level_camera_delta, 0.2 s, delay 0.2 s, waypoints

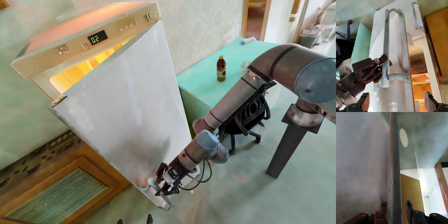R -211 637 218, -79 50 -34, 40 0 -92, 33. L -229 505 95, -6 51 86, -100 0 -7, 87. Camera 808, -18 68 71, 97 25 0

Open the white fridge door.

R535495490499492501499 L500501500500500500500
